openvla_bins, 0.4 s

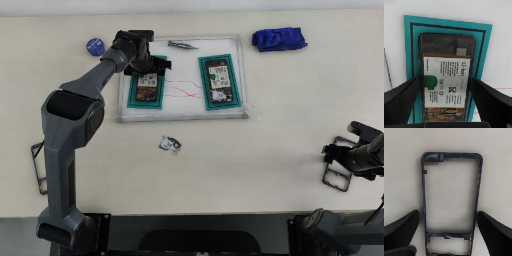R 434 105 849, 4 26 97, 91 39 -14, 84. L -142 -173 940, 1 22 97, 100 2 -2, 73. Camera 847, -1 -33 -94

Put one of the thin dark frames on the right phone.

128 128 128 128 128 128 215 127 128 128 128 128 128 188
